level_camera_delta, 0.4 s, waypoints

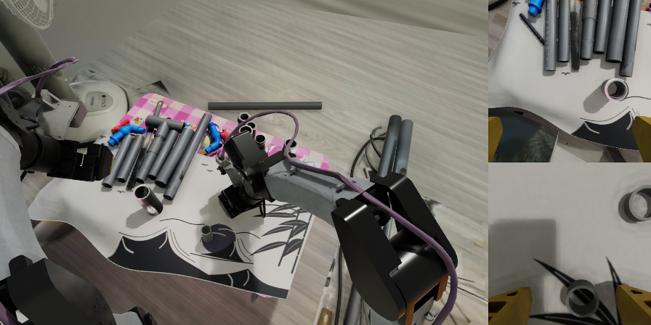R -7 678 352, -24 93 28, 81 3 59, 60. L -309 477 326, 5 89 46, 99 1 -14, 94. Camera 701, 0 83 56, 100 0 0

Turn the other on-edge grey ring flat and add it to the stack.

R503503503501503499499 L500500500
